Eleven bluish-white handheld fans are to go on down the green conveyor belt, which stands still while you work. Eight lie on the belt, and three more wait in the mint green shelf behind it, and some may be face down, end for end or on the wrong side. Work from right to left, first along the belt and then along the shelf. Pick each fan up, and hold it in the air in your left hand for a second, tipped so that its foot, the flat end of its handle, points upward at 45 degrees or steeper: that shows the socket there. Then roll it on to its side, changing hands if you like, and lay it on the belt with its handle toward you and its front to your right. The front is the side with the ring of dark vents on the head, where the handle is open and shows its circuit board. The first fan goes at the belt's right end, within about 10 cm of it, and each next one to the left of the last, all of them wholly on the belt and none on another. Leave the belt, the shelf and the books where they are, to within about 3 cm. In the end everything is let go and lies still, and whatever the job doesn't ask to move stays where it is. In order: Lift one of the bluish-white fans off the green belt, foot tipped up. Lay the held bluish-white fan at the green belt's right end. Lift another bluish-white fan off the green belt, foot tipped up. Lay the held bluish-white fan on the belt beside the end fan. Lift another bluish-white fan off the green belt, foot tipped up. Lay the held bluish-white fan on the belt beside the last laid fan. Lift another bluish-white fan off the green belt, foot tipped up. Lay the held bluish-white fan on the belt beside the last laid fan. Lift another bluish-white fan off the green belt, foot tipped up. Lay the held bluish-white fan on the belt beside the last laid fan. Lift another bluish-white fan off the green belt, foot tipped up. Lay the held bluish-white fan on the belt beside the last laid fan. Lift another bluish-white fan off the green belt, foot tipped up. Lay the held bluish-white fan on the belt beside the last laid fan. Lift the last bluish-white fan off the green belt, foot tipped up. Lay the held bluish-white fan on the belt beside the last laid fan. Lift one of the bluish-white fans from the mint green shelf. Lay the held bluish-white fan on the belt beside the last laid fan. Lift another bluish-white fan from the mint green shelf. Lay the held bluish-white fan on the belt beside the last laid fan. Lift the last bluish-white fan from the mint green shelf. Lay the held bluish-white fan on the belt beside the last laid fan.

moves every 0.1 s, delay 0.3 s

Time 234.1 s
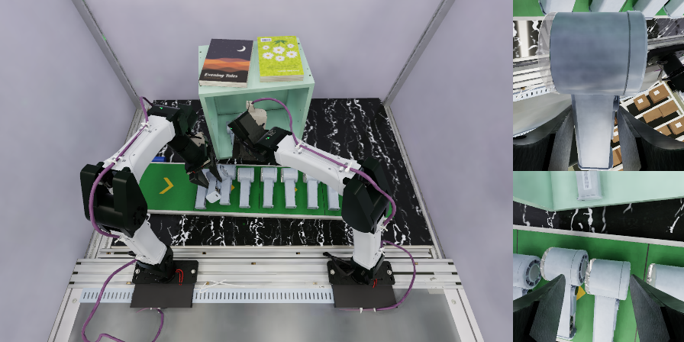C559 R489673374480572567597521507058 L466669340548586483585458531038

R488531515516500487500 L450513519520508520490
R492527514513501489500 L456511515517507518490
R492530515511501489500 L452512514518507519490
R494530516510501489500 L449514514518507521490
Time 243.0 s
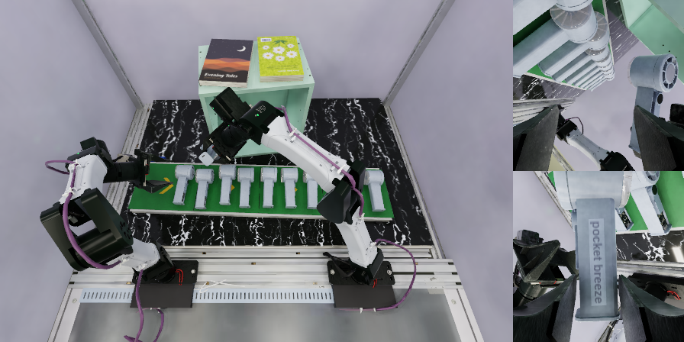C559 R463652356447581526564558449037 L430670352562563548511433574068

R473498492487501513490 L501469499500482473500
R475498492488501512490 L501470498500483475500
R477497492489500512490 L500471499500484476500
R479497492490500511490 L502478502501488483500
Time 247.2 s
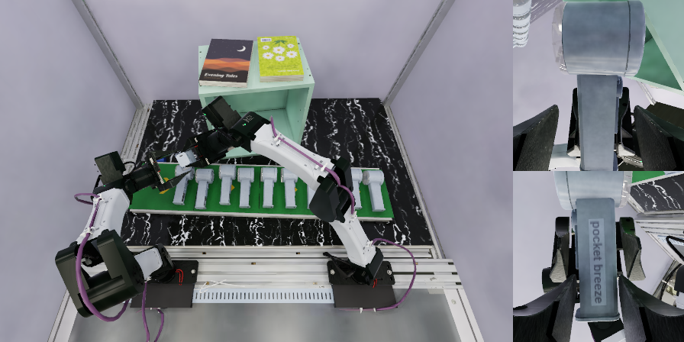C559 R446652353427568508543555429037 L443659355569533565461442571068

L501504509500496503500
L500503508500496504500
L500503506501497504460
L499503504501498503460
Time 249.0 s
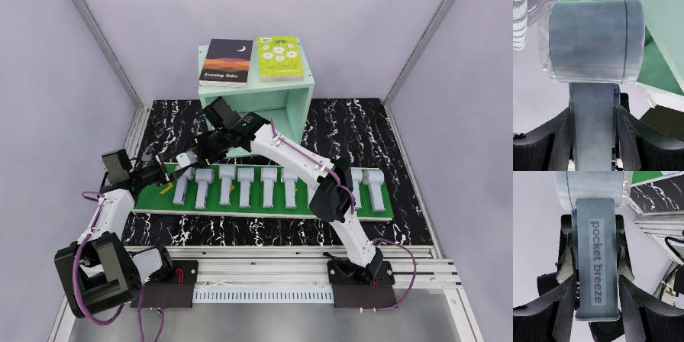C559 R446652352428569508544555429037 L446659358567534566460442571038

L499503500
L499502500
L499502500
L499502500
L499502500
L499502500
L499502500
L499502500
L500502500
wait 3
R500498500
R500498499
R500498499
R500498499500499501528
R500498499500499501528
R500498499500499501526
R502502499 L502491499500502496490
R503505499 L503485500502502495490
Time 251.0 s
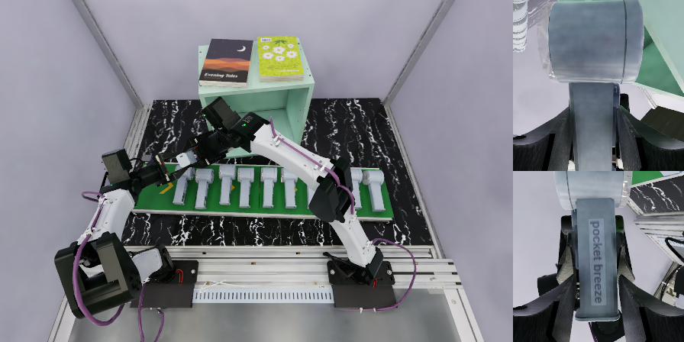C559 R446652353427568509543555429050 L446661358566536566461441570038

R503505499 L503486500502502495490
R503505499 L504486500502503495490
R510503501500498499500 L503486500502503495490
R517501504501496500500 L503487500502502496490
R531502508502496499500 L501489501502502497490
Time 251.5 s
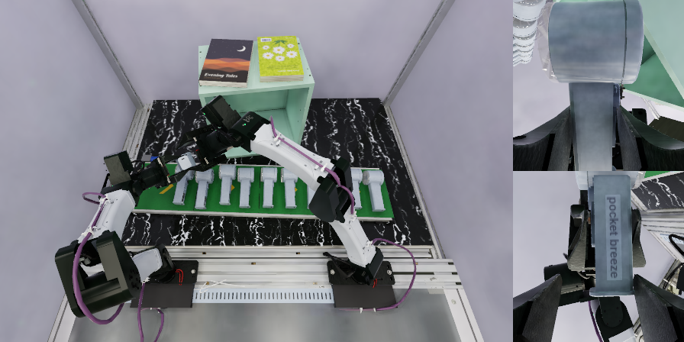C559 R445651352426567508543556429064 L445664358564539567462441571038

R542498511503497498500 L501491502
R540494510503498499500 L500494502
R541494503505498497500 L500498501
R542501494505497494500
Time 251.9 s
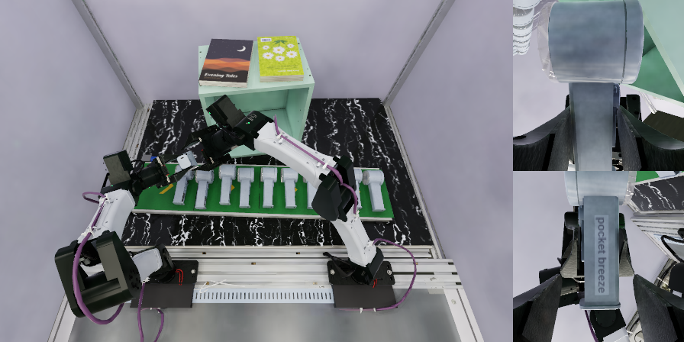C559 R450653354427568506545555430064 L446661357567536565461443572038

R536508490504497492500
R537508489504496491500
R541510490504496490500
R546515490503496489500
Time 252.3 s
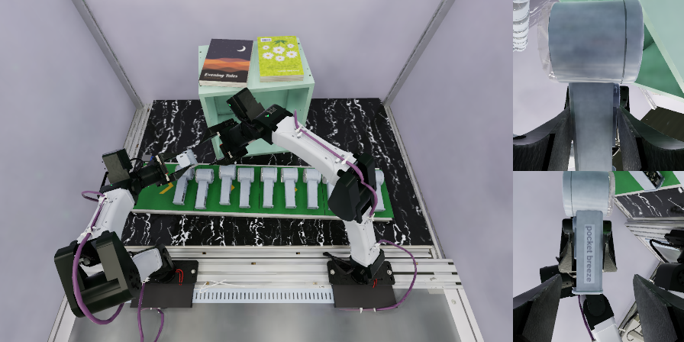C559 R463651357428569509546557432064 L446660358567535565461442571038

R548515491503497488500
R544513492503497489500 L499503496501503505490
R541513492503496490500 L497506491502507510490
R538514492502497490500 L491508490504510516490
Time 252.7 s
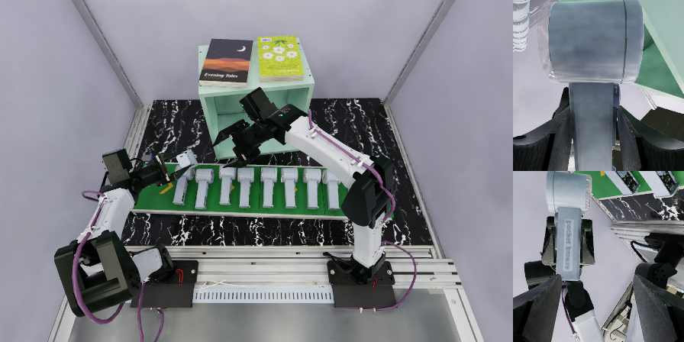C559 R473651355431572509552557436064 L446660358567535565461442572038

R537515493502497490500 L485511489504512521490
R534514493501497490500 L482515488504513523490
R532514493501497491500 L482518487503515524490
R530513494500498491500 L481521486503515525490
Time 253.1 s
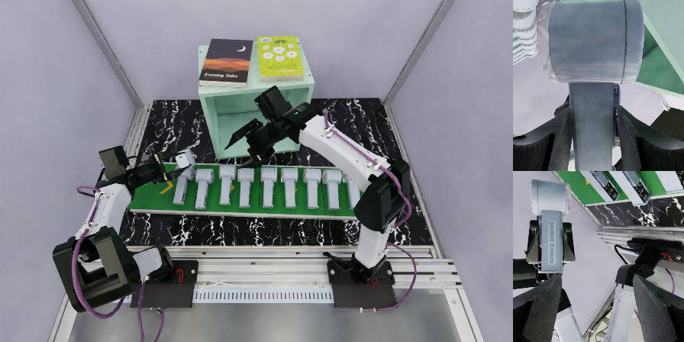C559 R483652354435575511556558441064 L444660358567538564470436570038

R529514493500498491500 L480523486502515526490
R527513493500498491500 L480523486502515527490
R526513493500498492500 L480522486502515527490
R525513493499499492500 L480522487502515526490
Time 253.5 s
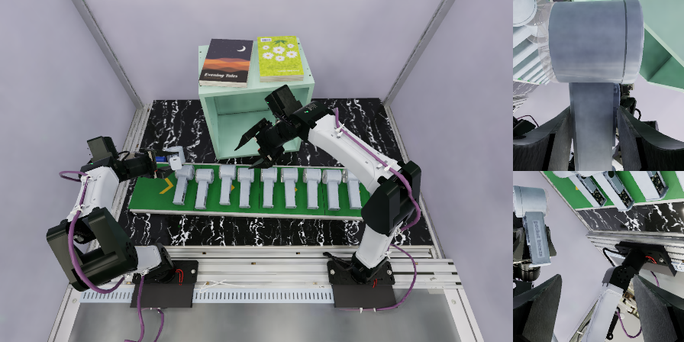C559 R490652354437577511560557444064 L437661359565547560493426567038

R524513494499499492500 L479522487502514526490
R522513494499499492500 L478521487502514526490
R521513494499499493500 L478520488502514527490
R520513494498499493500 L477519489502514527490
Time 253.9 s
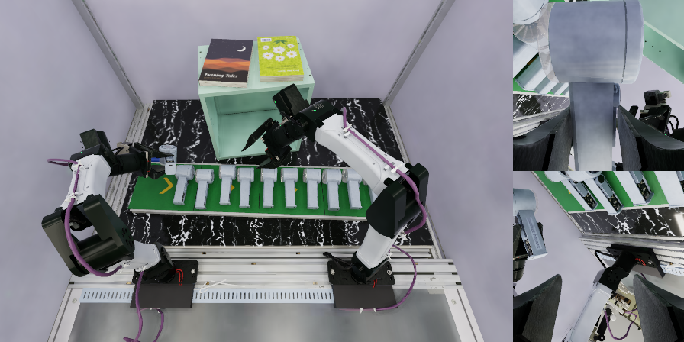C559 R496652354439578512562557446064 L431665359560558556519422560038

R520512494498500493500 L476519491502514528490
R517510495498501494500 L475519492502513528490
R516510495498501494500 L475519493503513528490
R513510495497501495500 L475518493503513528490
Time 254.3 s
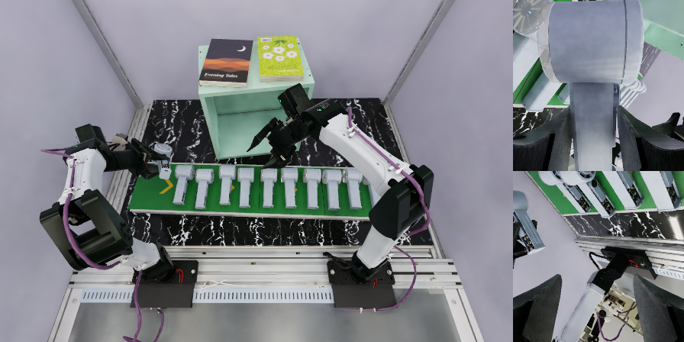C559 R499653354440579513564557448064 L425668359551567554544426550038

R511511495497501495500 L475517495503514529490
R510511494496501495500 L475516497504514530490
R509511493496501495500 L475514499505514530490
R509511494497501495500 L476512499505514530490
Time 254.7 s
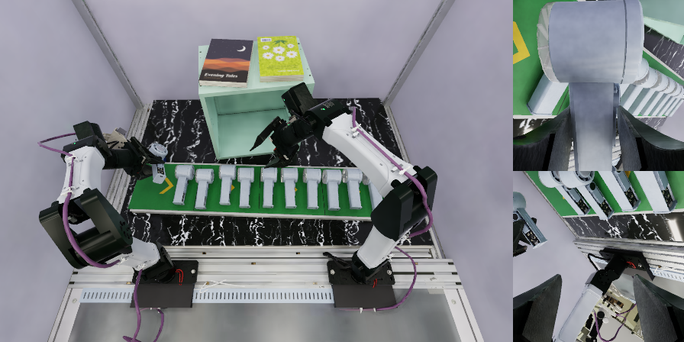C559 R501652355441579514564557448064 L419672358541574553565436540038

R509511494497501495500 L476511498505514530490
R508509495497501495500 L477511497505514531490
R505506496498500497500 L478510495506514531490
R503503498 L479510494505514531490
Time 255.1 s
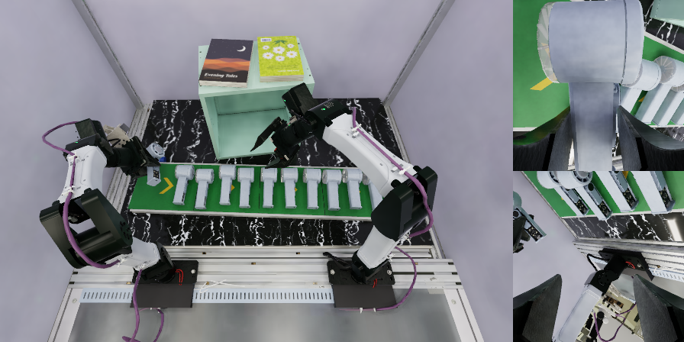C559 R502653354442580514564556448064 L413676360530579553583451527038

L479510494505513530490
L479509496505513530490
L480510496506512530490
L484513496505510526490
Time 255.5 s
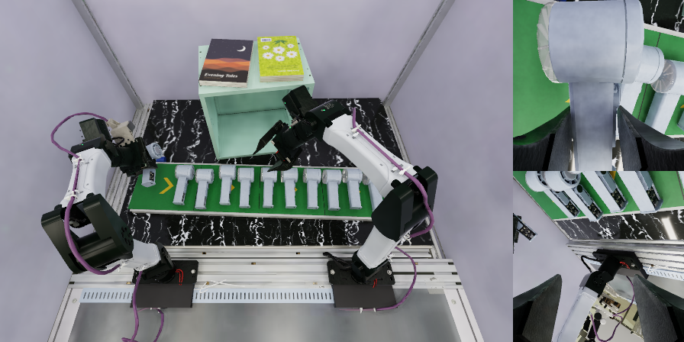C559 R504655353444582512566553446064 L409678361518581555595471512038

L489517496504507521490
L493519497503503515490
L496520497502500510490
L498518496501499507490
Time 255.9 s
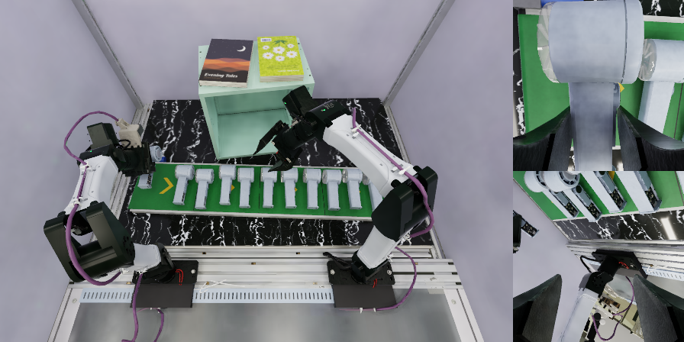C559 R504655353444582512566552446064 L406681361508581559600491499038

L498516497501499506490
L498515497501498506490
L498516496500498505490
L498516495499498505490
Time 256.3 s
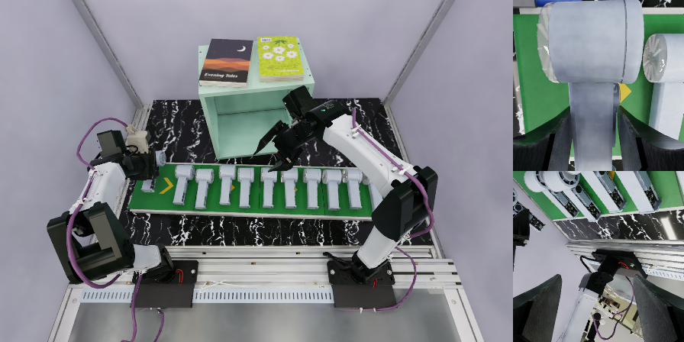C559 R504655353444582512566552446064 L407687360506580559600496495038

L498516494499497505490
L498516494499497504490
L498517493498497504490
L496514493498497504490
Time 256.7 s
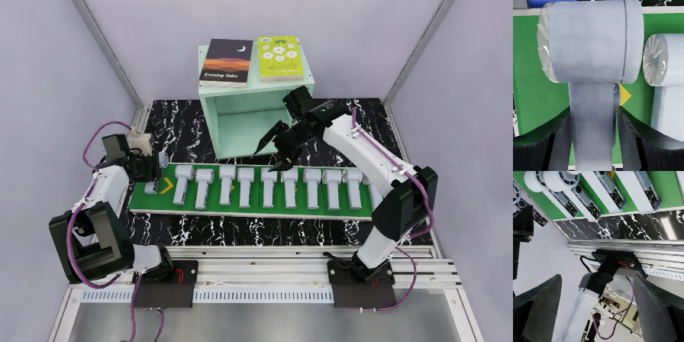C559 R504655353444582512566552446064 L408690361506579561600497494038

L497513493497497504490
L498515491496497503490
L499517489495497503490
L498517488495497503490
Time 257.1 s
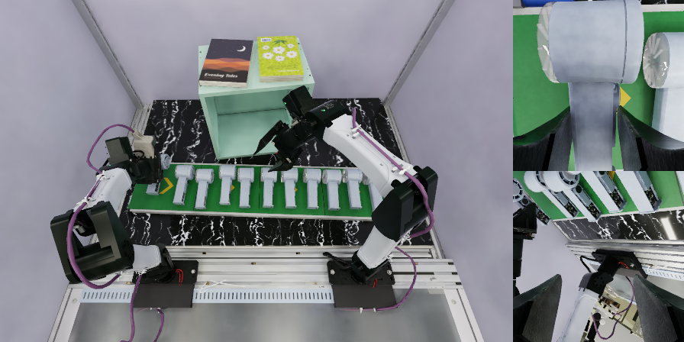C559 R504655353444582512566552446064 L409693361506579561600498493038

L498514489495497503490
L497511490496497503490
L496510491496497503490
L496510491496497503490
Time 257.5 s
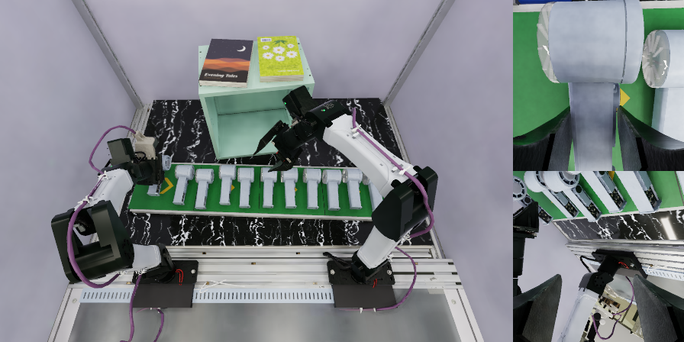C559 R504655353444582512566552446064 L409694360506579560600497493038

L496510491496497503490
L497509492497497503490
L498507494497498502490
L498503497
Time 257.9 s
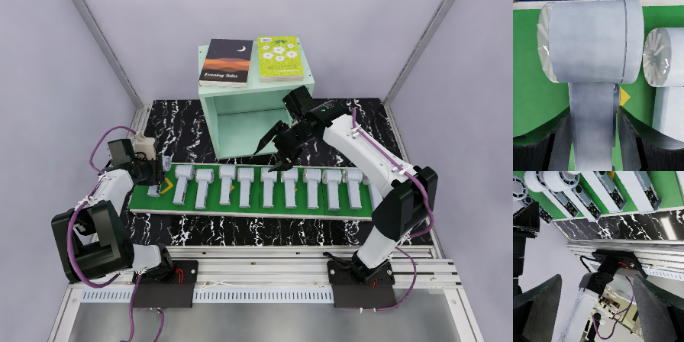C559 R504655353444582512566552446064 L409695360506580560600498494038

L498499501
hold
hold
hold
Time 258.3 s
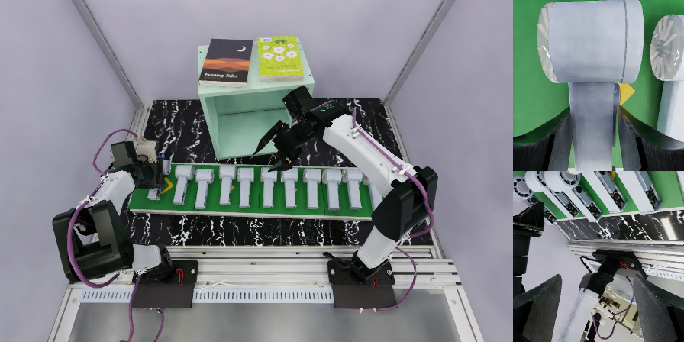C559 R504655353444582512566553446064 L409697358503582557600500496038

L500498501
L500498501
L500498501
L500498501
L500498501
L500498501
L502502500
L505506499501501500490
L506509498
L508513497502501499490
L507515495
L506514496
L505512498
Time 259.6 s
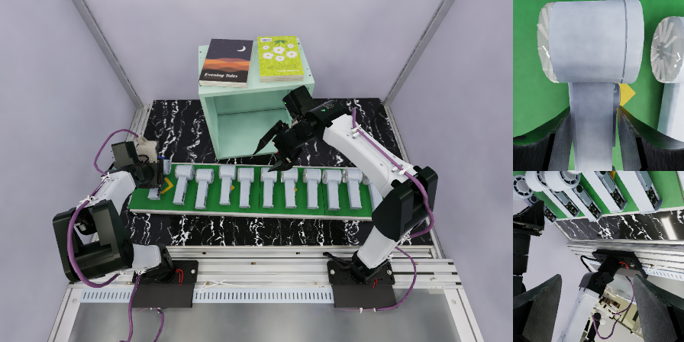C559 R504655353444582512566553447064 L409698358503581558600500495038

L504511500
L504510499500501500521
L504509498500501499521
L504507497500501499520
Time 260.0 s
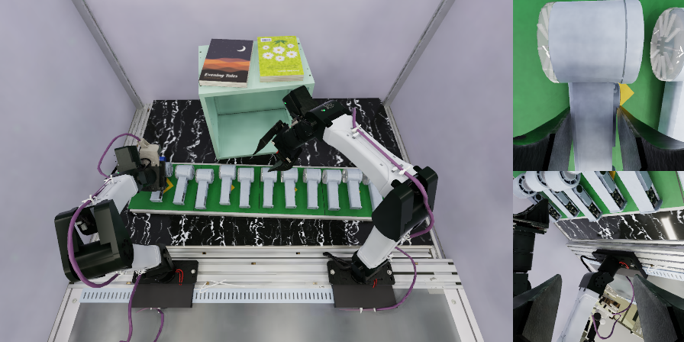C559 R504655353444582512566553447064 L410701357503581559600500496038

L504507495
L505509493
L505510492497501499500
L507502486494501498500
